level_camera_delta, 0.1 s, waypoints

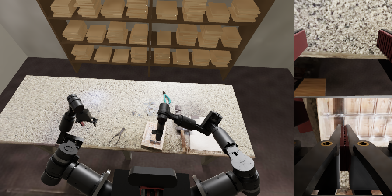R 92 1162 398, 0 100 0, 24 0 97, 0. L -435 1098 484, -2 100 -3, 100 2 -3, 86. Camera 1249, 0 83 56, 100 0 0

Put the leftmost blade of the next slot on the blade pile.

R503489510500501500499 L500500500
